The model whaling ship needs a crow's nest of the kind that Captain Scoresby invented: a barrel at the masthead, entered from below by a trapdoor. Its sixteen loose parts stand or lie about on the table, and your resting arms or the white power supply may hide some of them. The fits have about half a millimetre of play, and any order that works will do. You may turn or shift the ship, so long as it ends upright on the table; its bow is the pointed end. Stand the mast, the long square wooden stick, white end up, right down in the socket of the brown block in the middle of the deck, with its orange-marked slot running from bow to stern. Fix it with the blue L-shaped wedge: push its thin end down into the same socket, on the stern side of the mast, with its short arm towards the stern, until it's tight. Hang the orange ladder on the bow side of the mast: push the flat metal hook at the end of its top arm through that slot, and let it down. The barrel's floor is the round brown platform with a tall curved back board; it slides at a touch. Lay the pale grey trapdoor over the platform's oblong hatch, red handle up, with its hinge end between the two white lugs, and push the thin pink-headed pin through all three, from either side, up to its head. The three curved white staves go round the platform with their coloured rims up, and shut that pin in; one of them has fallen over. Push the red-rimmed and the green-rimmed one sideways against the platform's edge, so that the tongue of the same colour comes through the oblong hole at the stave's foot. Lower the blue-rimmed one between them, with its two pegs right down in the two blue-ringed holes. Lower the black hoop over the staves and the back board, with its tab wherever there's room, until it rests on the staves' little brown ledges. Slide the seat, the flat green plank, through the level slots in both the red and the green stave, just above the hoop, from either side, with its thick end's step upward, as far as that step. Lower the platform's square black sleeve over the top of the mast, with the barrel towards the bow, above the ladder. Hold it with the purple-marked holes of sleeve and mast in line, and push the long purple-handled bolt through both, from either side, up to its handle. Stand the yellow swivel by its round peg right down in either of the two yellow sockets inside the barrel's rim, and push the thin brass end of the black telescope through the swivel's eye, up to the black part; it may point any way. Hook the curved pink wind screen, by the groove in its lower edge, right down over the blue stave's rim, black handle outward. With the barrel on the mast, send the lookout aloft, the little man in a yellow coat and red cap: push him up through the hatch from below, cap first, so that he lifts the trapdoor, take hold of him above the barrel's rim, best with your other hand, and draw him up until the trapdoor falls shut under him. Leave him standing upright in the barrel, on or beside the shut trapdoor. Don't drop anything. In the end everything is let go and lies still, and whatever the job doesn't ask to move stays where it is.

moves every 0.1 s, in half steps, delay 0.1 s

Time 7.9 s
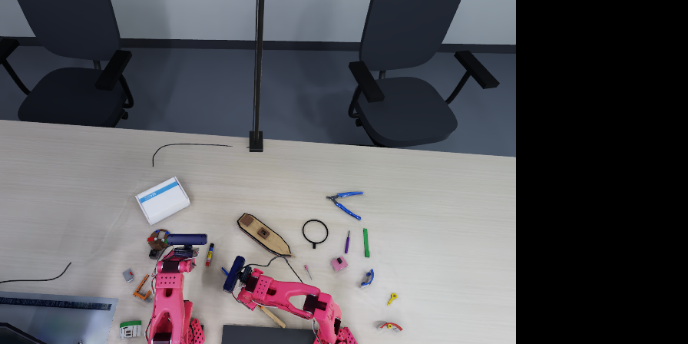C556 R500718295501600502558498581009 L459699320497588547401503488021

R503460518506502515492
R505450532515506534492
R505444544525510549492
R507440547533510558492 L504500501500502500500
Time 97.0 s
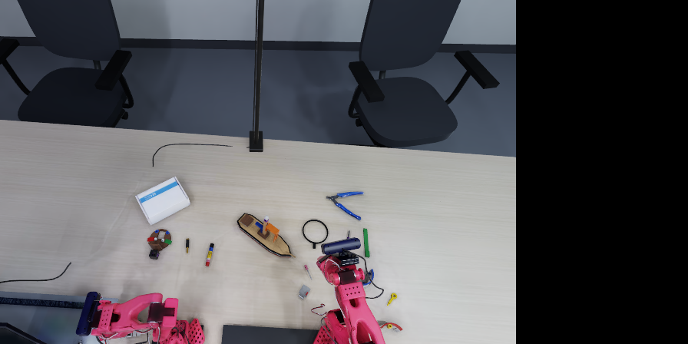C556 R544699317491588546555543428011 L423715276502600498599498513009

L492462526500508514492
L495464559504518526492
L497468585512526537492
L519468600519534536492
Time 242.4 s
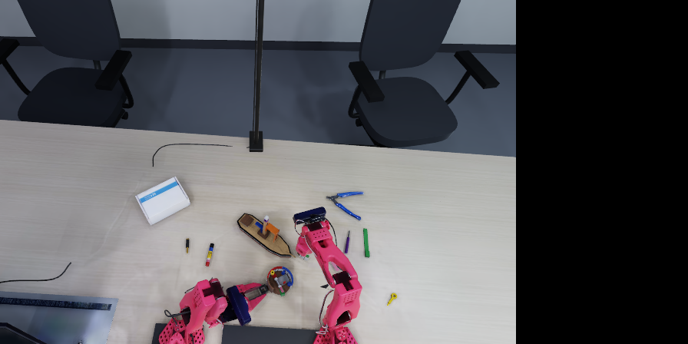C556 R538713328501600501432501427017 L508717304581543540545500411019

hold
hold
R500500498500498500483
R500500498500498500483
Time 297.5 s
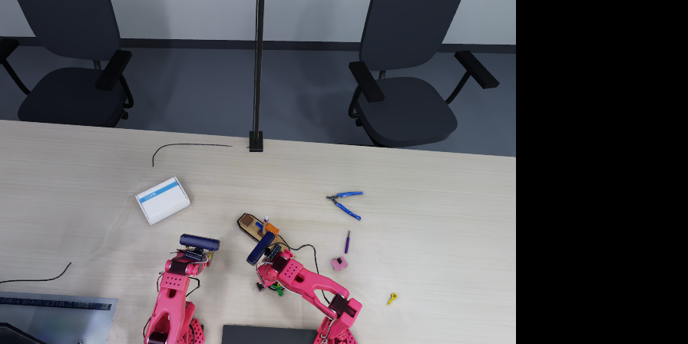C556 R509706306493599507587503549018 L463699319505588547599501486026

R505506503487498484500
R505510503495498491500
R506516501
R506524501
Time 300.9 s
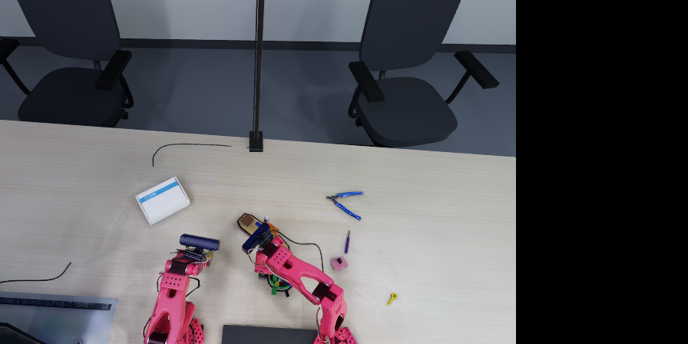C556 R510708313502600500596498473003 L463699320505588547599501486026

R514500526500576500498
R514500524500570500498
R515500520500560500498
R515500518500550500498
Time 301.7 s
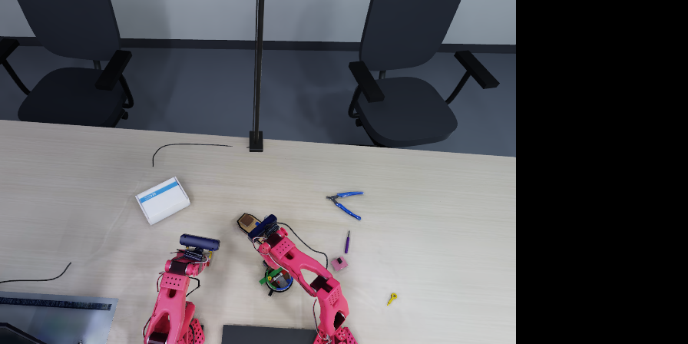C556 R512712319503600500559498419003 L463699320505588547599501486026

R505508503
R505506503
R505504503
R505502503
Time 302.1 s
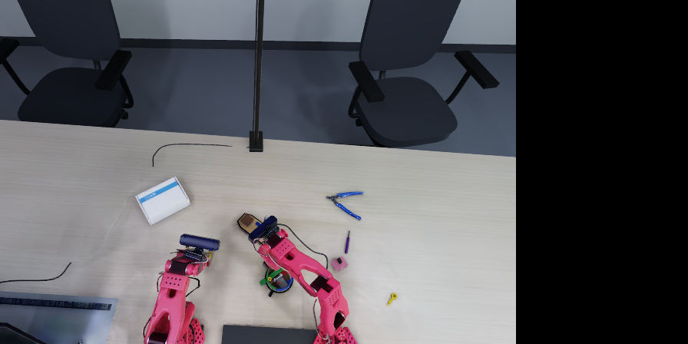C556 R512712319502600501559499419003 L463699320505588547599501486026

R505504503
R505504503
R505502503
hold
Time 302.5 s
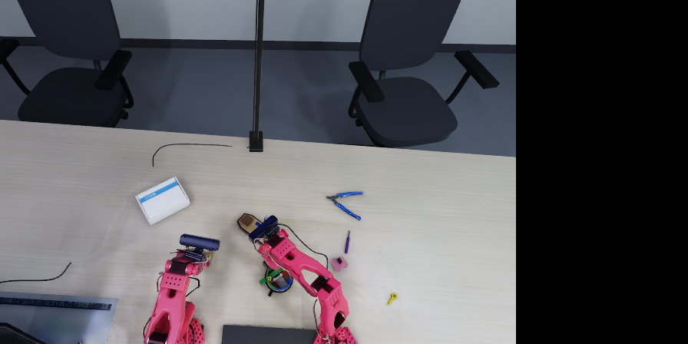C556 R512712319501600501559500419003 L463699320505588547599501486026

hold
hold
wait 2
R500500500500500500514
R500500500498500498508
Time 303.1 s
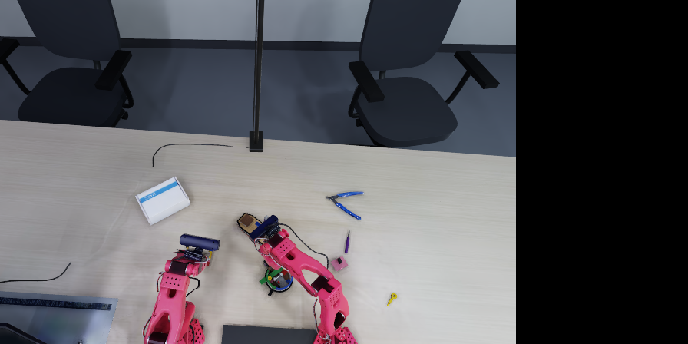C556 R513712320501600501558500418009 L463699320505588547599501486026

R500500500500500500505
hold
hold
hold
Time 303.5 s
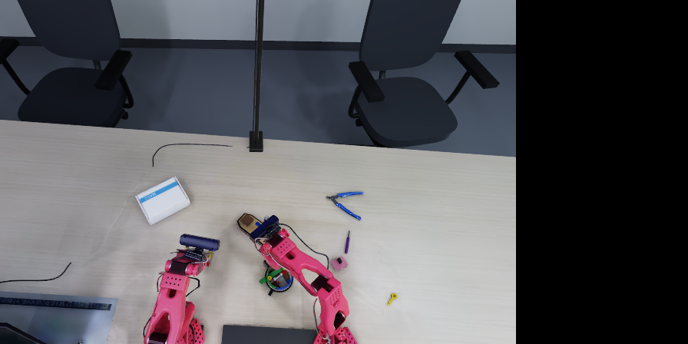C556 R513712320502600501557500418011 L463699320505588547599501486026

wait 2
R500494498
R501488496
R499478496
R495468495502498502500
R502464502505506503500
R513462506503514504500
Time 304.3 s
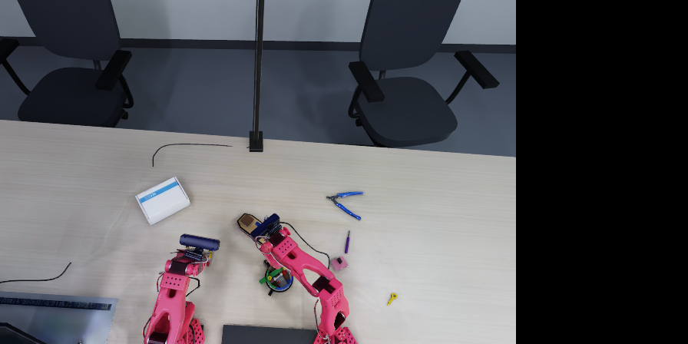C556 R514708319502600501556500417011 L463699320505588547599501486026

R534468509507536507500
R555474516512558512500
R563488517512568512500
R565494517512574514500
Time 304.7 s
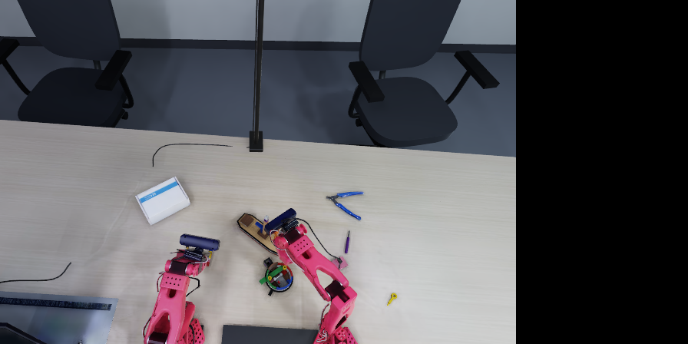C556 R523702322496600509520510403011 L463699320505588547599501486026

R566504521513578516500
R565512527515580516500
R563518531515580518500
R564522533515580518500
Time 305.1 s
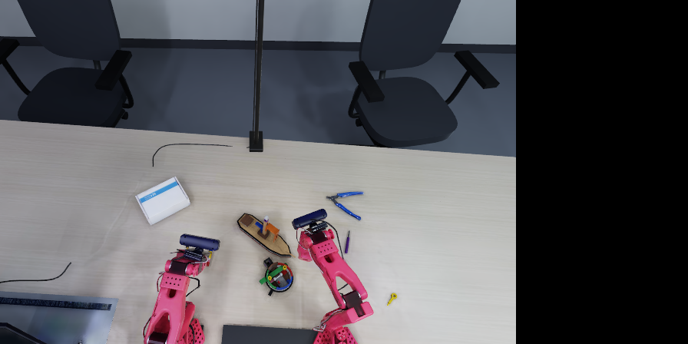C556 R537703328493597524459519411011 L463699320505588547599501486026

R567522530517580518500
R569520526517580520500
R573520517519578519500
R577520513521578519500
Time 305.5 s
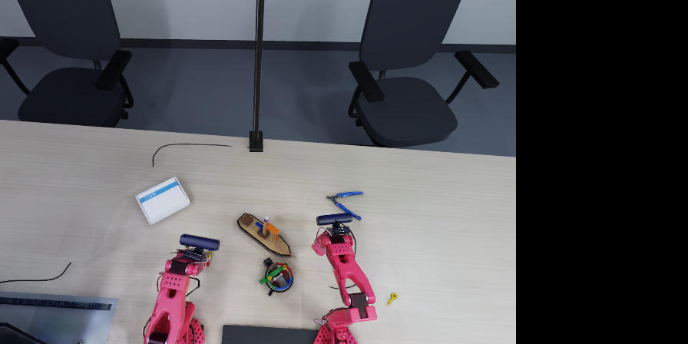C556 R552708334499592539413519454011 L463699320505588547599501486026

R576518505521578521500
R574516497521576521500
R564512493519562517500
R553508490518552513500
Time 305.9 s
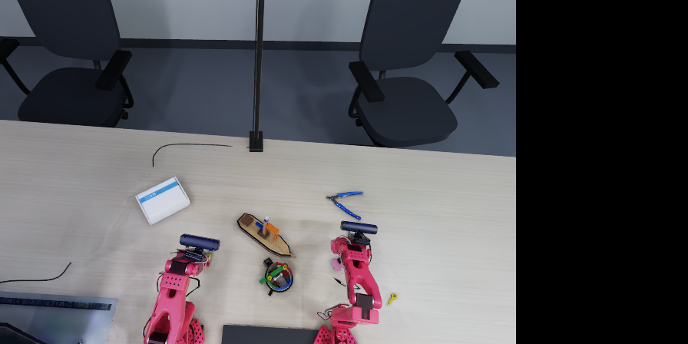C556 R567711335511586551401507510011 L463699320505588547599501486026

R535506493514536510500
R523504494509522505500
R512502496504510501500
R504500497
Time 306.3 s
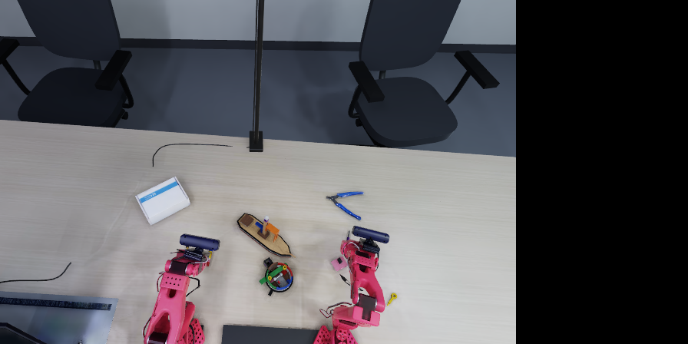C556 R573712334517583554404501528011 L463699320505588547599501486026

hold
hold
R498502500492500503510
R496506501482498505510
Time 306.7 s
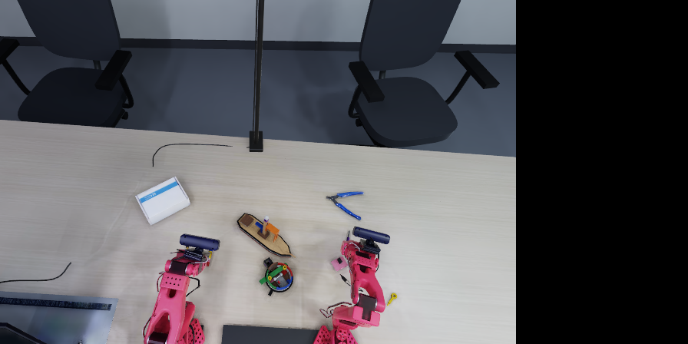C556 R573712334516583553404500529014 L463699320505588547599501486026

R494506501469498509507
R494508501459500512500
R495502505459500512500
R492502503459498512500
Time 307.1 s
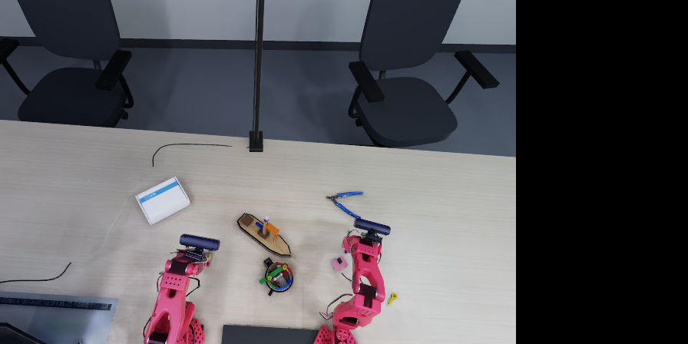C556 R573714333509596528405501530021 L463699320505588547599501486026

R490500503465498509500
R493500505471498508500
R493502505479498505500
R494502503482498505500
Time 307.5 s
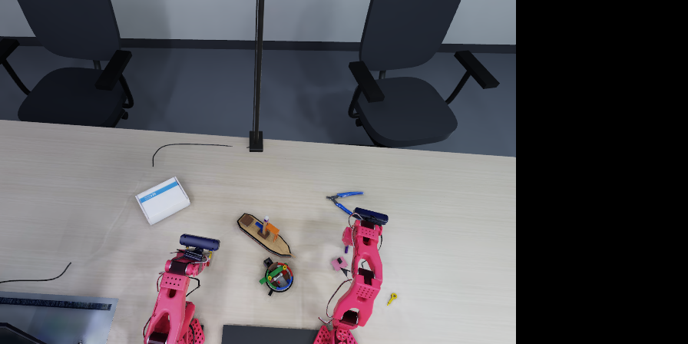C556 R572714333503600506405501530021 L463699320505588547599501486026

R494506503490498503500
R495512505
R494518501498496500500
R496524499496496501500
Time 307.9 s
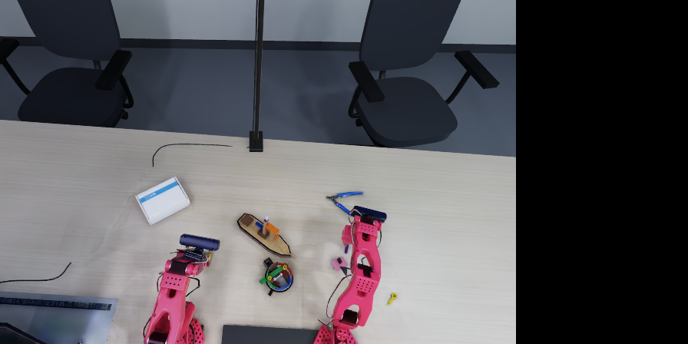C556 R572716333502600501405502531021 L463699320505588547599501486026

R498522498496498501500
R500516498
R502508498
R502506498
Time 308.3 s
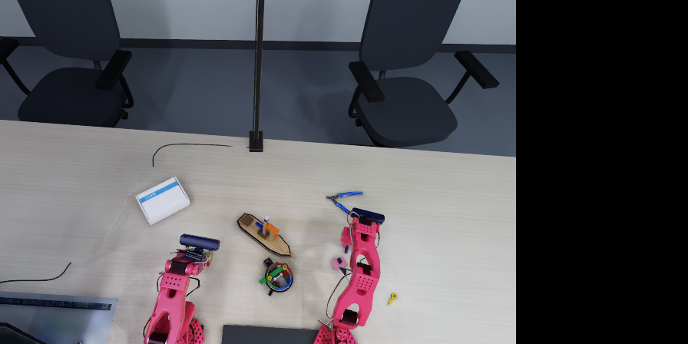C556 R572719333502600500405502531021 L463699320505588547599501486026

R502504500
R504502499
R504502499
hold
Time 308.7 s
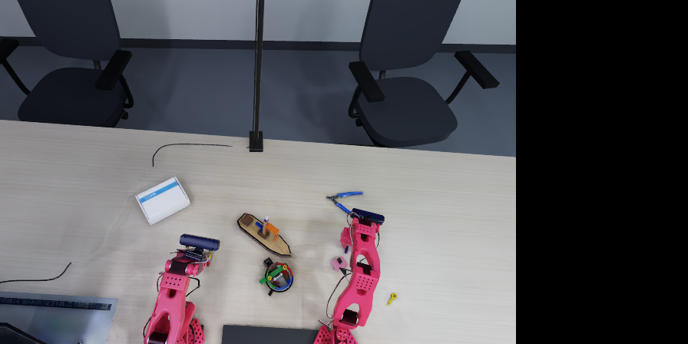C556 R572719333502600499405502531021 L463699320505588547599501486026

hold
hold
R502502500500496500479
R500502500500498500479
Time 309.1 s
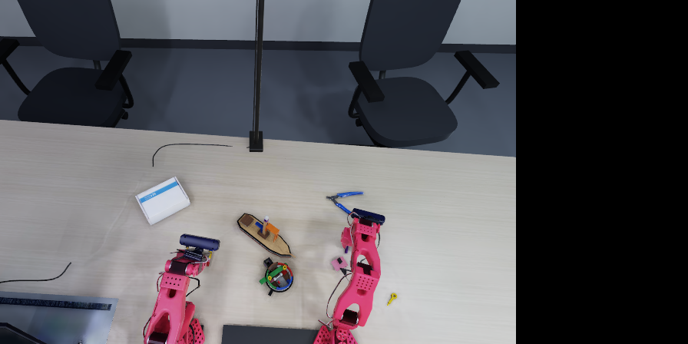C556 R572719333502600500404502529010 L463699320505588547599501486026

R500500500500500500490
R500500500500500500494
R500500500500500500494
R500500500500500500494
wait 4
R500488502
R501474504504500499494
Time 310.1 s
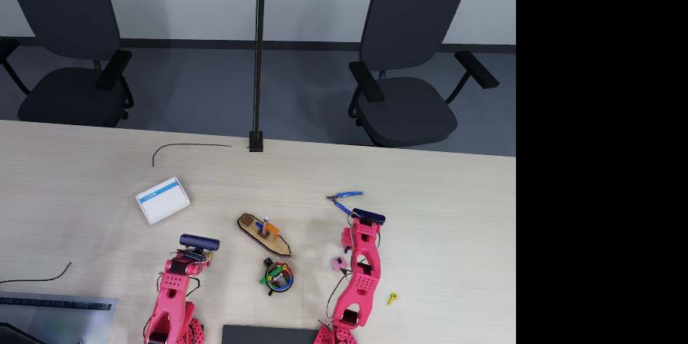C556 R572719333502600500404502529007 L463699320505588547599501486026

R499462494502500500494
R496456484
R486456472500492500494
R476462459498482500494
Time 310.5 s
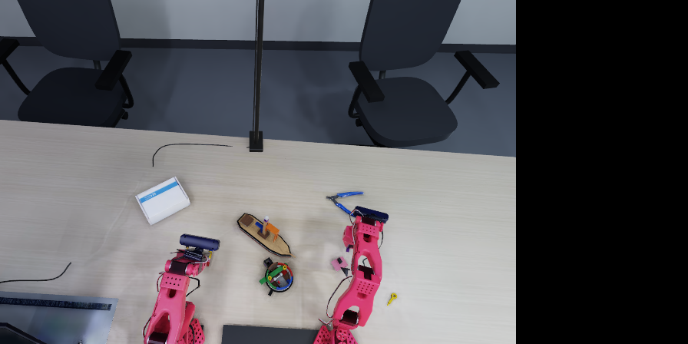C556 R571712330502600501404502528007 L463699320505588547599501486026

R468472460496464501494
R465480467496450501494
R458486478496432501494
R456490486496420501494
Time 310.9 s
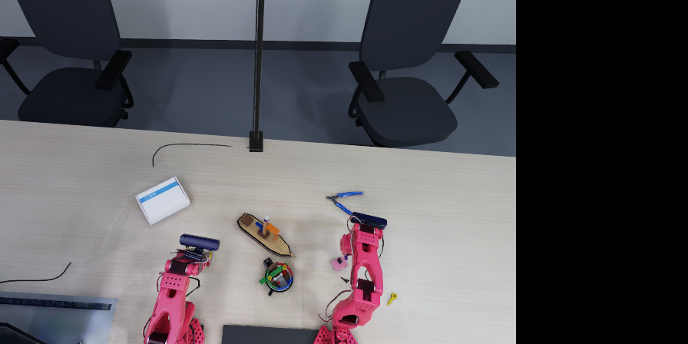C556 R565707324501600501400501493007 L463699320505588547599501486026

R456494490496416501494
R456494490496414501494
R456494488498412500494
R457494486498412500494
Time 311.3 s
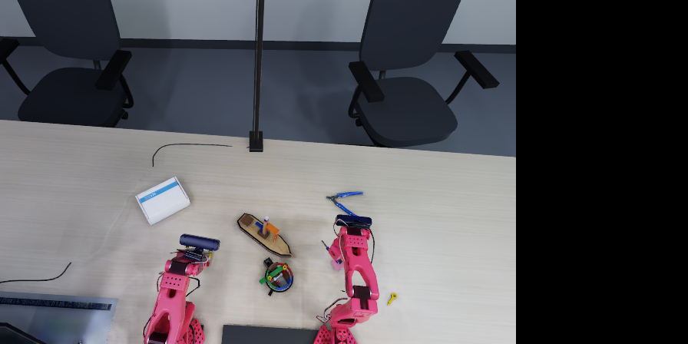C556 R557706322501600500425501434007 L463699320505588547599501486026

R459496484498414500494
R461496482498414500494
R461496480498412500494
R462496477498412500494
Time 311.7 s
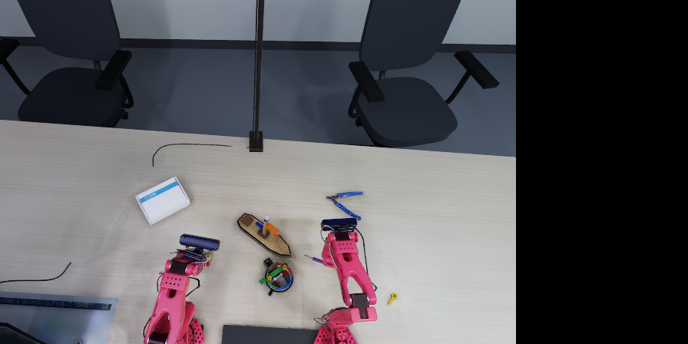C556 R549705319501600500480500402007 L463699320505588547599501486026

R464498475498412500494
R466498473496414499494
R468498472498414498494
R469498470498412500494
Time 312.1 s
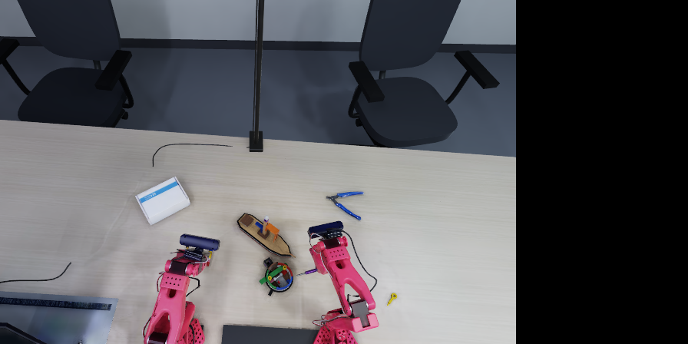C556 R542705314501600500544499410007 L463699320505588547599501486026

R471500470498412500494
R473500468498414498494
R477500467498414498494
R479500467498412498494
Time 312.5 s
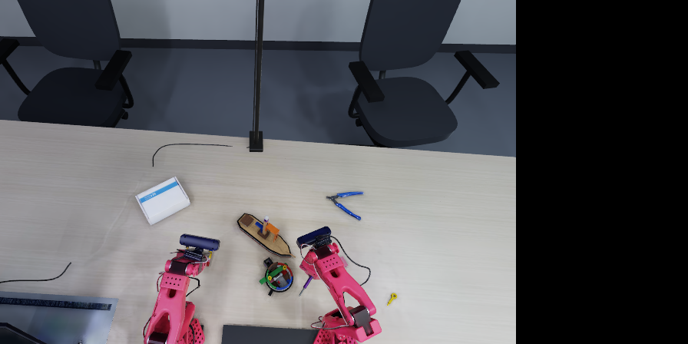C556 R536705308501600500590499456007 L463699320505588547599501486026

R481502466498412498494
R481502468500414500494
R481506470500414500494
R480510475500412500494
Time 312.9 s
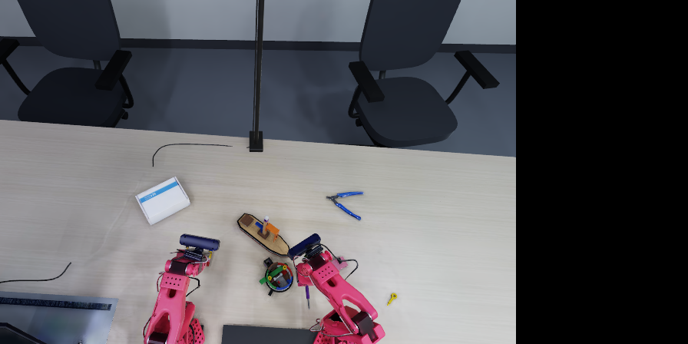C556 R533706302502600499598498520007 L463699320505588547599501486026

R480514477498412498494
R481518479498412498494
R483520478498414498494
R482520476498414498494
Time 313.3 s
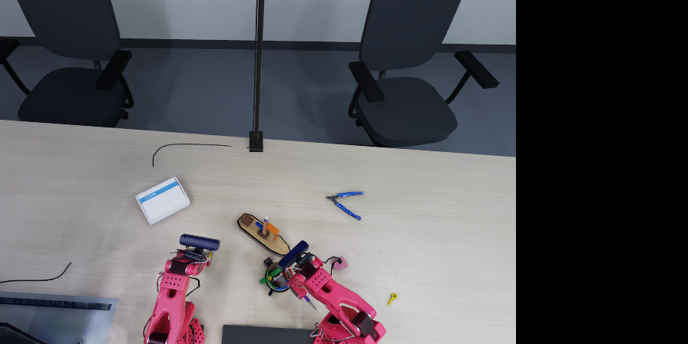C556 R529709298502600500565499576007 L463699320505588547599501486026

R483518478498416500494
R485518480498420500494
R489516479498428500494
R491514479498434500494
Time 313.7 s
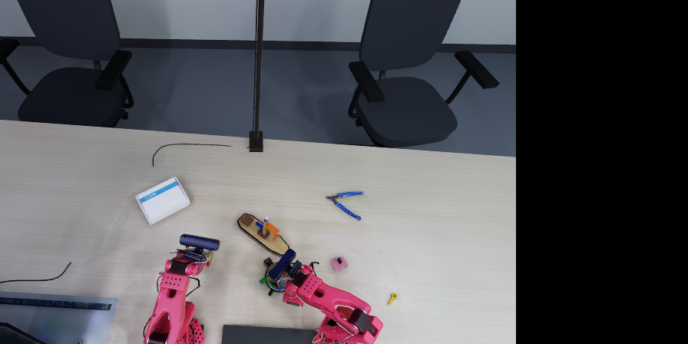C556 R526714293502600500506500600007 L463699320505588547599501486026

R491512483498444500494
R494512487498452500494
R497518490500470500494
R497524494500486500494
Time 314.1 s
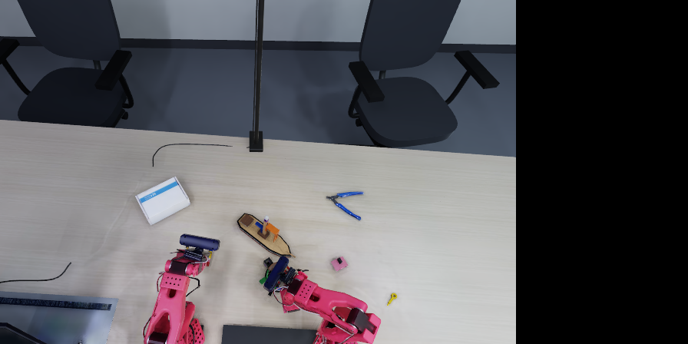C556 R525716292502600500479500598007 L463699320505588547599501486026

R499520496500492498494
R499514496
R497508496
R499504496
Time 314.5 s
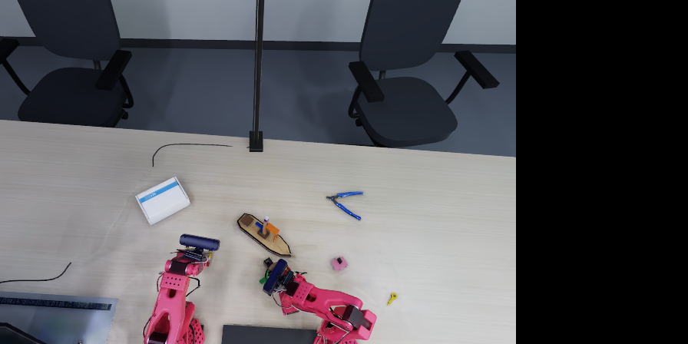C556 R525720291502600500477500597007 L463699320505588547599501486026

R499502496
R497502496
R497502496
R499502496
hold
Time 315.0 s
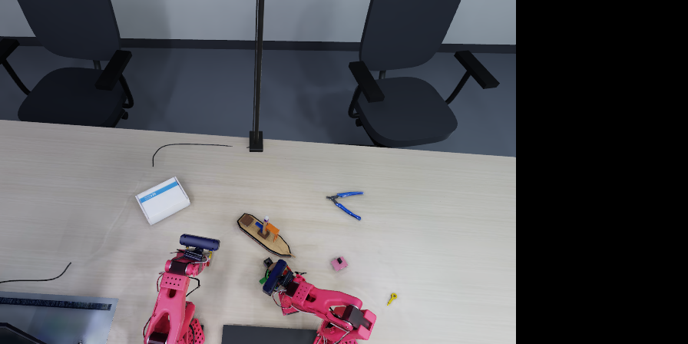C556 R524720291501600501476500597007 L463699320505588547599501486026

hold
hold
R502502498500500500514 L500500500500500500485
R502500498500500500509 L500500500500500500485
R502500500500500498506 L500500500500500500490
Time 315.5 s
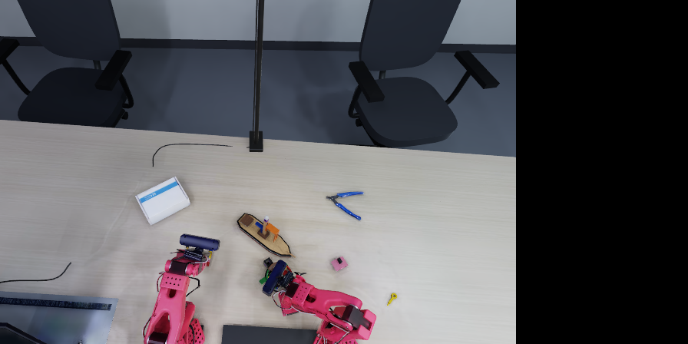C556 R524720291502600500475500597015 L463699320505588547599501486013

hold
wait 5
R497494505502502502500
R495490507
R495478507503500504500
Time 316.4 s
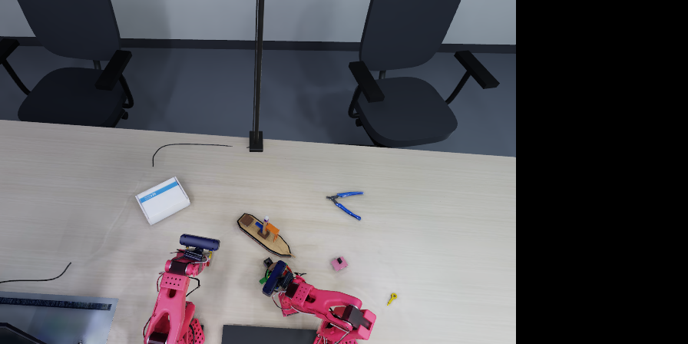C556 R524720291502600500475500597015 L463699320505588547599501486012

R497468507
R501458520505514509500 L507500505502506500500
R503452536510526515500 L516500510504512501500
R518454554520542523500 L535500521510522499500
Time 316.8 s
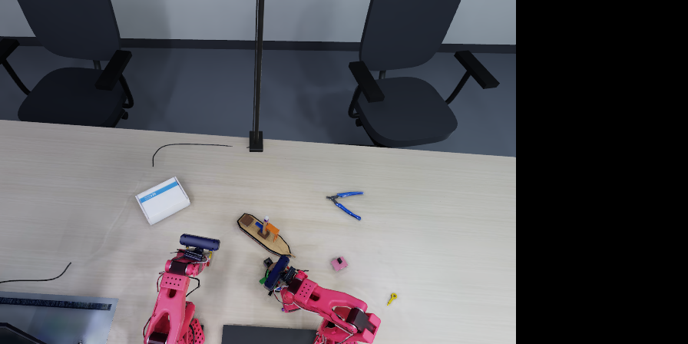C556 R525713294500600502484498599015 L464699320507587549599501484012

R532456566526556526500 L549500529514526498500
R550460565530562526500 L575500531519538493500
R560462566536564523500 L597500530523546493500
R560472552533556517500 L612504516523550489500
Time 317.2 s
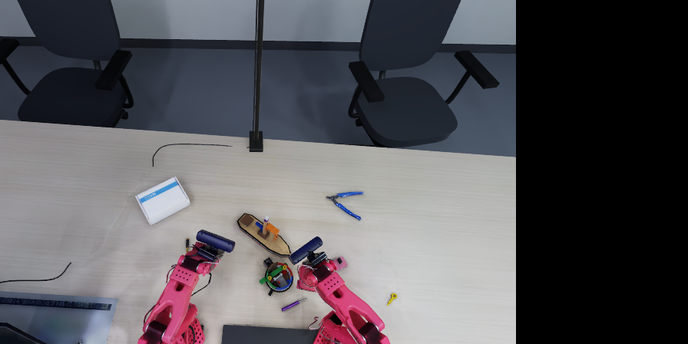C556 R535704308488596526530479593015 L480699327525579556591501459012

R556478538530548512500 L618506505524550486500
R542484524521534507500 L609516488520548487500
R528488514517522504500 L601522475517544489500
R513492508510512502500 L578526468513536492500
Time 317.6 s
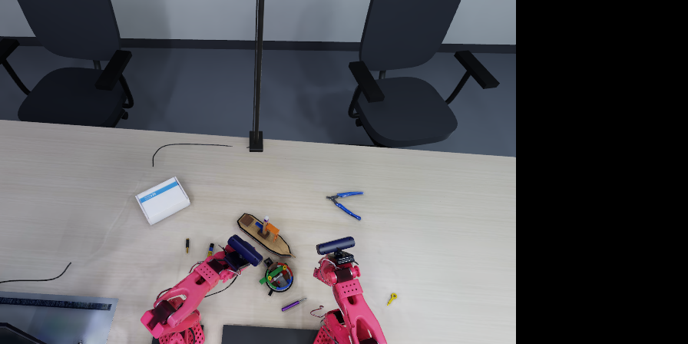C556 R544701314491590543553468578015 L504701326552565555572500431012

R505496505506504501500 L558524467511528492500
R501496504 L537518474507520495500
R500496502 L521518479502514500500
R500496502 L508512489502508502500
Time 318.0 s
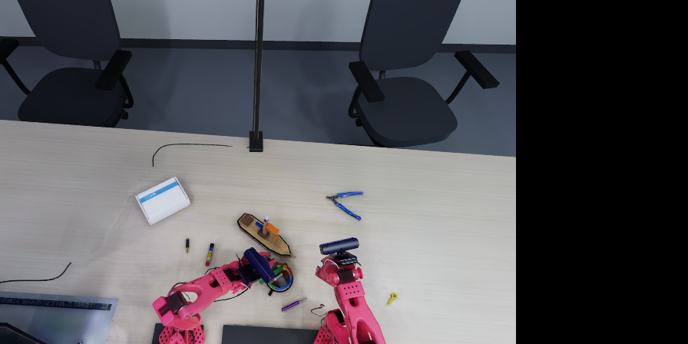C556 R544701314492589544554467577015 L513703321564558550561501421012

R502496502 L501510496
L500508498
L499506496
L498506498
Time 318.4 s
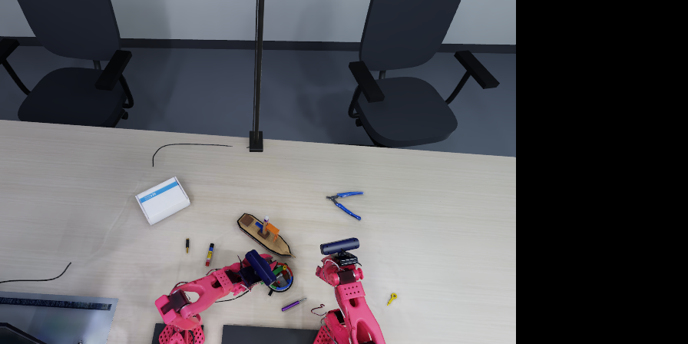C556 R544700314492589545555466577015 L513704321565558550560501420012

L498506498
L499504496
hold
hold
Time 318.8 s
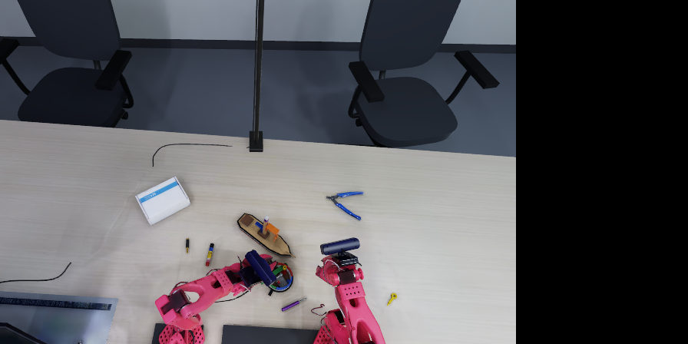C556 R544700314492589545555466576015 L513705321565558550560502420012

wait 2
L497502496498500498506
L495500493497498496506
L490504485497500496505
L487510480
L496514488498502498500
